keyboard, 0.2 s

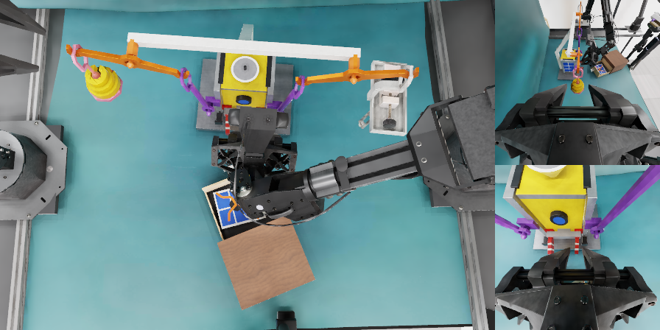R 21 712 207, 4 69 72, 100 1 -7, 27. L -295 469 258, 86 51 -4, -4 -2 -100, 49. Camera 778, 0 98 20, 100 0 0

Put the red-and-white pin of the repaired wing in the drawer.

R> f1 x1
